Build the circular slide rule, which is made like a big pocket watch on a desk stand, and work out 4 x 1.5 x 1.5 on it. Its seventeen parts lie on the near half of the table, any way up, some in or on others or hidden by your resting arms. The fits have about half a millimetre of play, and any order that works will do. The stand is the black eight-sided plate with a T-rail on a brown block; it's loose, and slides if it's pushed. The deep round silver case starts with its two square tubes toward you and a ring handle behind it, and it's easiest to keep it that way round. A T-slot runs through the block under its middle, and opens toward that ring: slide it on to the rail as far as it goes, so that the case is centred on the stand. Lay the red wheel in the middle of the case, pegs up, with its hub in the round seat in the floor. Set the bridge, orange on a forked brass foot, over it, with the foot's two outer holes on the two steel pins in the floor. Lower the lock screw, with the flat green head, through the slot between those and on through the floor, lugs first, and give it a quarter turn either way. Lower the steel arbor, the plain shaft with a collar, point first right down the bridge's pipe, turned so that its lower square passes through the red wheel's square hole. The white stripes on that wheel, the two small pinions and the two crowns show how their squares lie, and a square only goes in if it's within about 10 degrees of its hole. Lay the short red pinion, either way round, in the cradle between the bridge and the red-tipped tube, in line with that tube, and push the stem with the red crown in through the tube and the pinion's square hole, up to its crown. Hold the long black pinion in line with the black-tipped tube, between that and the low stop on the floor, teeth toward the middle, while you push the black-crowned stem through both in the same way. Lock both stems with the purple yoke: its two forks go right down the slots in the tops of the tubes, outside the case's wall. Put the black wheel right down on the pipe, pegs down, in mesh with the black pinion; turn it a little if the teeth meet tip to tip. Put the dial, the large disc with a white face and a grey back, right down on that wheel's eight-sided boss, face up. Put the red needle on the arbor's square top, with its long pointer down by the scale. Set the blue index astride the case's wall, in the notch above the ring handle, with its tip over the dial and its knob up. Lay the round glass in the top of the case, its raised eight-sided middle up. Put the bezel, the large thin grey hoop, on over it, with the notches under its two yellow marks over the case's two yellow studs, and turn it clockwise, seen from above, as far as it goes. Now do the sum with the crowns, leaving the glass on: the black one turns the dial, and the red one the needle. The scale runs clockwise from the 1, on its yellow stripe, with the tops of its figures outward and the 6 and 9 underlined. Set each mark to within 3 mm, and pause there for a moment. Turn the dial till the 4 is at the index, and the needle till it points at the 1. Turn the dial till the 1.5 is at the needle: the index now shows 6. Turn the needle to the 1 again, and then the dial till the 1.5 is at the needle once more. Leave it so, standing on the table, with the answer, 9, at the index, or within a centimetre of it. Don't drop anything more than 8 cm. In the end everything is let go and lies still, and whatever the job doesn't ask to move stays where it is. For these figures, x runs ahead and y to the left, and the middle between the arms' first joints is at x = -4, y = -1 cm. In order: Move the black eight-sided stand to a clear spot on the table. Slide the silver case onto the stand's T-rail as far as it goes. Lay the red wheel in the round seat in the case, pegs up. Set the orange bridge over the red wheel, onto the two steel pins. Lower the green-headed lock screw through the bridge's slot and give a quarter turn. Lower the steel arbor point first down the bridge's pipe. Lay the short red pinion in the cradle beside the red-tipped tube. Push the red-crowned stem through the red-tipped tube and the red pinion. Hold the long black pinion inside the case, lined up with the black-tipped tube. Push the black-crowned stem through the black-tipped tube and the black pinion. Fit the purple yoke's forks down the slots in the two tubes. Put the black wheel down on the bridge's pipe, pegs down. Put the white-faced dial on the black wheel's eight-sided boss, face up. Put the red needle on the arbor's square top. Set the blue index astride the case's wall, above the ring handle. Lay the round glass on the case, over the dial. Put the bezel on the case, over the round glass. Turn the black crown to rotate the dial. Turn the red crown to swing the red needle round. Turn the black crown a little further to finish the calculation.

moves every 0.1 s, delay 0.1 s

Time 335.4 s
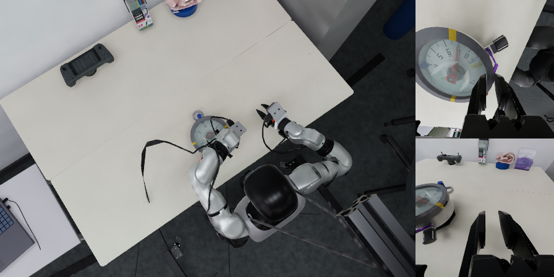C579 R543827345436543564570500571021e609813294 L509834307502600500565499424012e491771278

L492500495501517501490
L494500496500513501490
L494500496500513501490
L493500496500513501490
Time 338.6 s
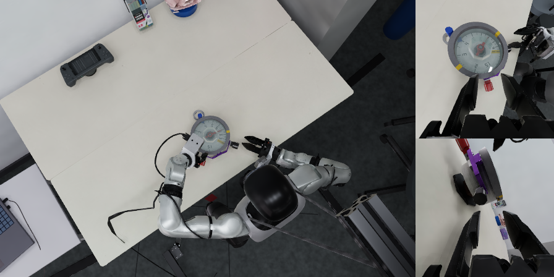C579 R529843316407501536512407534037e609819285 L491827302550574544581478446038e468777242

R494507484511493498500 L500498498510488482500
R497504491505496499500 L500499497510489483500
R498501494 L500501496510488483500
R498500496 L499502495509488482500
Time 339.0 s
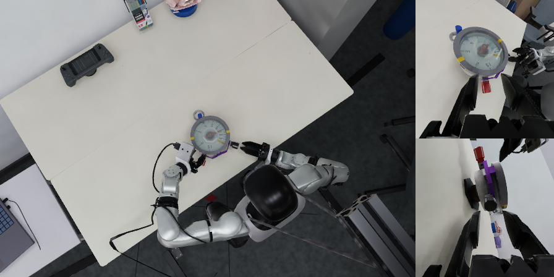C579 R528845313405500531508403524037e608820286 L489829300554561558584468455038e468780235

R498499496 L499503495509487482500
R498499496 L499502495510487482500e502514484
R499499497 L499503493510487482500e502514485
R499500498 L498499496512487483500
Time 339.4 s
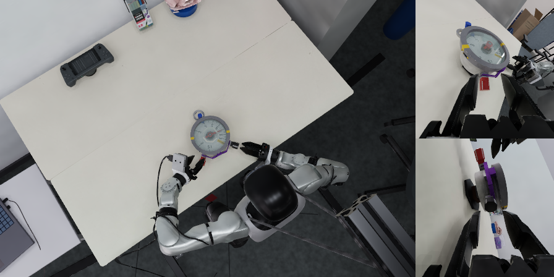C579 R528844312405500530508403525037e608820286 L488834296553543573582451469038e468785229

L497498497512487484500
L497504493511487483500
L498509489509487482500
L496510488509486483500
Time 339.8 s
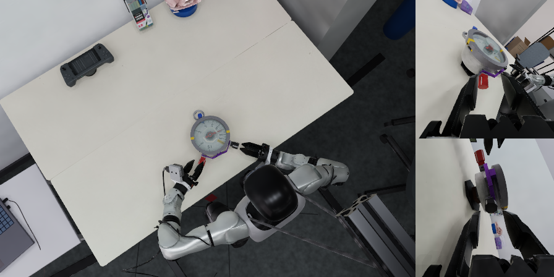C579 R528845312405500530508404525037e608820286 L488837293548524584575440474038e469791226

L497513486509485484500
L497514485508486485500
L497511488506490489500e506522490
L497510491505491491500e508520489
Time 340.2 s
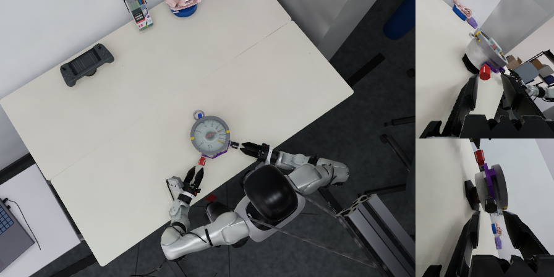C579 R528845312405500530508404525037e608820286 L489842288537509592567428480038e470799224

L499507494505493492500
L500504497506493493500
L498503497503495496500
L500501502501497498500
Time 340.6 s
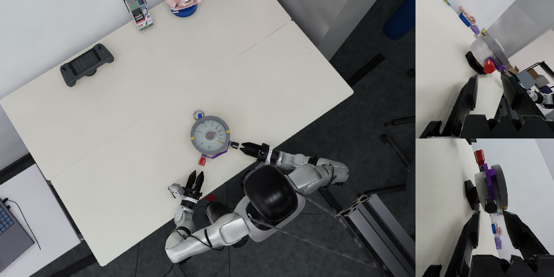C579 R528844312405500530508404525037e608820286 L489845287531501595562424481038e472804222

L501499505
L503500506e505507495
L505500507e506508494
L506500507
